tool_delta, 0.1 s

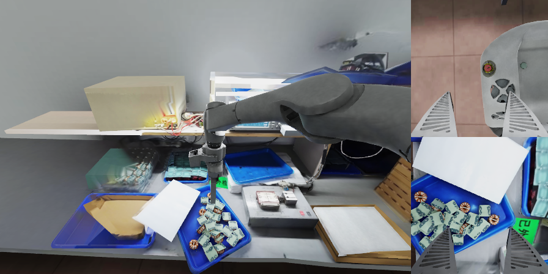R 30 568 525, 0 100 1, -2 -1 100, 119. L -247 905 41, -5 99 10, 100 6 -7, 119. Base. Camera 675, 0 50 87, 100 0 0

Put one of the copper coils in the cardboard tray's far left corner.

R519510502499501501500 L500500500500500500499
